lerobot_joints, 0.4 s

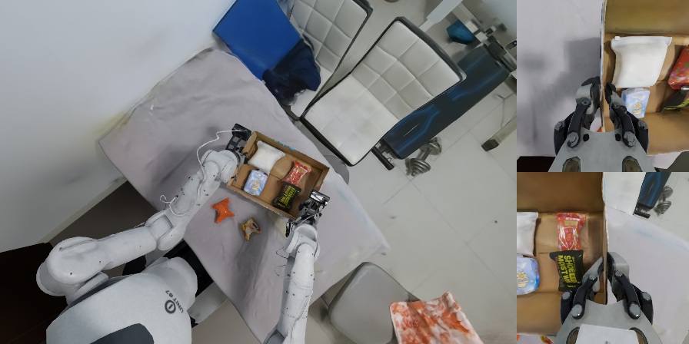R joints -15 -68 12 -65 -19 19 41, 640 -70 138, 62 28 -73, 41 -91 -1, 4. L joints 52 -103 -101 -85 105 14 -88, 543 257 127, 41 8 -91, 40 -91 10, 5. Camera 498 86 1146, 5 7 -100, 78 -62 -1
{"right_j1.pos": -15.3, "right_j2.pos": -67.6, "right_j3.pos": 11.5, "right_j4.pos": -65.2, "right_j5.pos": -19.2, "right_j6.pos": 18.5, "right_j7.pos": 40.9, "right_grip.pos": 4, "left_j1.pos": 52.4, "left_j2.pos": -102.5, "left_j3.pos": -100.7, "left_j4.pos": -85.3, "left_j5.pos": 104.5, "left_j6.pos": 14.3, "left_j7.pos": -87.7, "left_grip.pos": 4}

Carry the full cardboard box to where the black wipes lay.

{"right_j1.pos": -15.8, "right_j2.pos": -74.9, "right_j3.pos": 10.7, "right_j4.pos": -60.6, "right_j5.pos": -20.4, "right_j6.pos": 21.8, "right_j7.pos": 40.5, "right_grip.pos": 0, "left_j1.pos": 52.6, "left_j2.pos": -99.8, "left_j3.pos": -107.1, "left_j4.pos": -85.9, "left_j5.pos": 102.3, "left_j6.pos": 8.3, "left_j7.pos": -86.4, "left_grip.pos": 0}
